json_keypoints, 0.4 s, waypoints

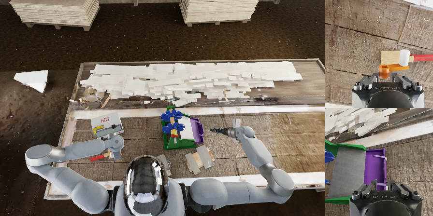R 487 -450 176, 48 39 -79, 5 -91 -42, 27. L 380 239 159, 28 12 -95, -25 97 4, 28. Camera -109 -34 1412, 54 -3 -84, -4 -100 2
{"right": {"points": [429.2, -496.5, 270.1, 485.4, -428.2, 185.6, 487.7, -471.1, 165.7]}, "left": {"points": [346.6, 225.3, 272.9, 374.1, 262.4, 159.6, 386.1, 216.2, 157.5]}}

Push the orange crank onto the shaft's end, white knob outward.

{"right": {"points": [429.2, -496.2, 270.0, 485.3, -427.5, 185.7, 487.7, -471.3, 165.4]}, "left": {"points": [308.3, 95.4, 314.0, 347.2, 105.9, 200.6, 349.9, 86.1, 201.5]}}
